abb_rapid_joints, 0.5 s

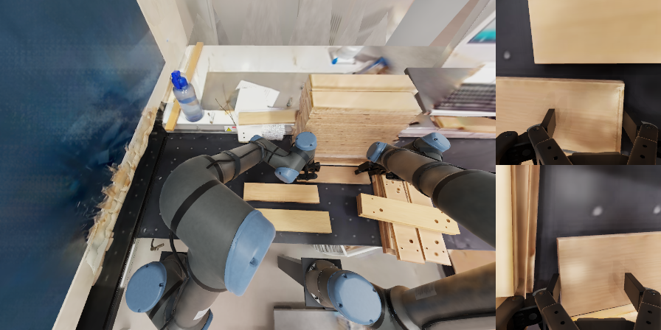R joints -112 -115 -108 -52 104 -203, 473 -570 26, 0 26 -97, 1 97 26, 73. L joints -126 -129 -90 -43 78 143, 464 -268 24, 0 -25 -97, 1 97 -25, 75. Camera 116 -3 811, 44 3 -90, 4 -100 -1
T_ROB_R: MoveAbsJ [-112.4,-115.1,-108.5,-52.2,103.7,-203.3], vmax, fine, tool0;
T_ROB_R: g_MoveTo 72.8;
T_ROB_L: MoveAbsJ [-126.1,-128.8,-90.0,-42.7,77.9,142.7], vmax, fine, tool0;
T_ROB_L: g_MoveTo 75.3;

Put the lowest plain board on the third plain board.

T_ROB_R: MoveAbsJ [-112.1,-112.2,-108.8,-54.8,103.9,-203.1], vmax, fine, tool0;
T_ROB_R: g_MoveTo 72.5;
T_ROB_L: MoveAbsJ [-126.3,-126.4,-90.2,-44.6,77.8,142.6], vmax, fine, tool0;
T_ROB_L: g_MoveTo 74.7;
